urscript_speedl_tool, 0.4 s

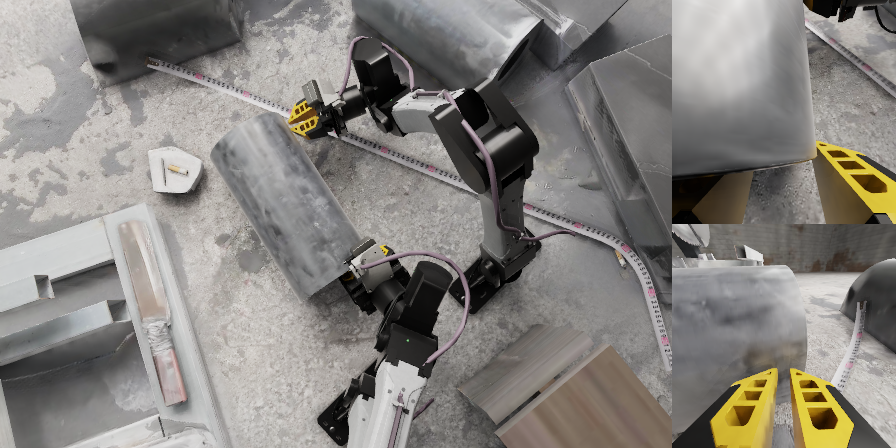R -75 905 310, -93 17 -32, -32 1 95, 10. L 47 907 50, -42 68 60, 82 0 57, 49. Camera 981, 0 99 13, 100 0 0

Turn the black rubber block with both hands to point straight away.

speedl(in_tool([0.015, -0.008, 0.015, 0.06, 0.00, 0.01]), a=5) # right
rq_move(227) # right
speedl(in_tool([0.004, 0.015, -0.007, 0.05, 0.01, -0.14]), a=5) # left
rq_move(150) # left
